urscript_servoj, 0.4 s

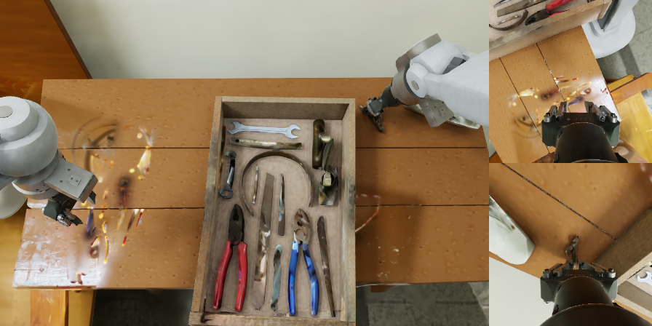R joints -145 -67 60 66 -63 28 11, 643 -238 13, 27 17 -95, -53 85 0, 12. L joints 116 16 -67 -115 -7 12 75, 361 346 138, 0 0 -100, -91 42 0, 40. Camera 111 55 943, 40 0 -92, -1 -100 0
servoj([-2.5301, -1.1611, 1.0389, 1.1580, -1.1083, 0.4853, 0.1960]) # right
rq_move(226) # right
servoj([2.0308, 0.2711, -1.1697, -1.9992, -0.1183, 0.2149, 1.3157]) # left
rq_move(155) # left

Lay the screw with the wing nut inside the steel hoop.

servoj([-2.5172, -1.1772, 1.0010, 1.1643, -1.0837, 0.4693, 0.2050]) # right
rq_move(255) # right
rq_move(154) # left
